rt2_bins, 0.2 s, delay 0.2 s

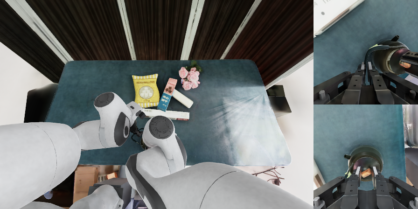R 281 41 89, 2 17 -99, -98 21 1, 21. L 327 114 71, -12 -18 -98, -62 -75 22, 5. Camera 183 -10 775, 40 3 -92, 4 -100 -2

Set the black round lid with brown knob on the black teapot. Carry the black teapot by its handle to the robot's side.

0 128 128 128 128 129 128 254 128 128 128 128 128 128 255
